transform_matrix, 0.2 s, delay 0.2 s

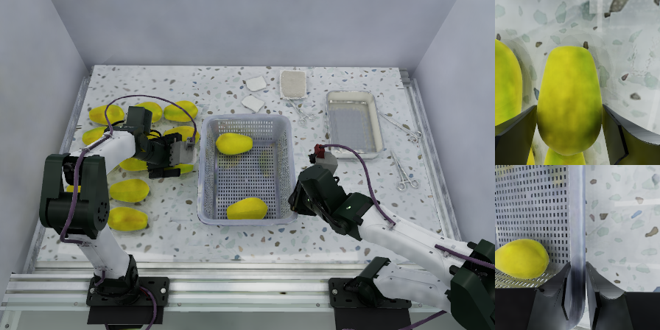R 222 -119 96, 65 26 -71, 2 -94 -33, 14. L 358 231 42, 24 -50 -83, -96 -1 -28, 67. Camera -159 7 962, 49 0 -87, 1 -100 0
right matrix: 0.757 0.017 0.653 0.222 -0.203 -0.944 0.261 -0.119 0.621 -0.330 -0.711 0.096; gripper: 0.014
left matrix: -0.133 -0.961 0.241 0.358 -0.867 -0.005 -0.499 0.231 0.481 -0.276 -0.833 0.042; gripper: 0.067

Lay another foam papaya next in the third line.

right gripper: 0.000
left matrix: -0.157 -0.956 0.248 0.360 -0.852 0.004 -0.524 0.226 0.500 -0.293 -0.815 0.044; gripper: 0.036
